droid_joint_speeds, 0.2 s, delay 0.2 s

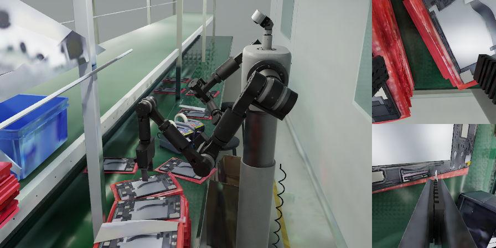R joints -41 100 -17 -90 15 109 33, 345 -105 47, 64 -21 -73, 70 -23 68, 0. L joints -117 -98 97 -109 4 138 -7, 480 426 207, -3 -1 -100, -1 -100 1, 80. Camera 125 1767 930, 13 -93 -34, -99 -14 0

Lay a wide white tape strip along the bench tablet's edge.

[-0.12, -0.06, 0.12, -0.01, -0.19, 0.02, -0.16, 1.00, 0.00, 0.00, 0.00, 0.00, 0.00, 0.00, 0.00, 0.00]
